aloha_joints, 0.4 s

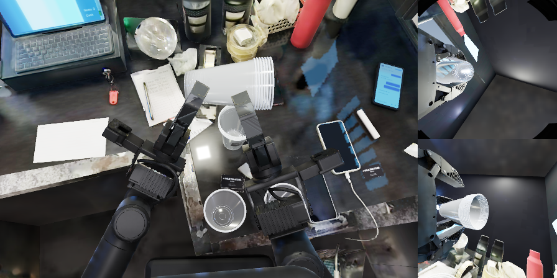R joints 14 -18 30 -136 -75 -14 0, 427 -33 319, 83 37 42, 48 -9 -87, 108. L joints 6 14 -23 -117 80 1 -32, 437 24 314, 58 -47 67, -73 6 68, 62. Camera 154 10 747, 37 0 -93, 1 -100 0
[0.097, 0.244, -0.398, -2.044, 1.389, 0.014, -0.554, 0.57, 0.247, -0.308, 0.528, -2.377, -1.301, -0.238, -0.001, 1.00]

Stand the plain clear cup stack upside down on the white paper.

[0.235, 0.519, -0.184, -2.290, 1.457, 0.066, -0.264, 0.45, 0.306, -0.634, 0.315, -2.412, -1.454, -0.148, 0.113, 1.00]
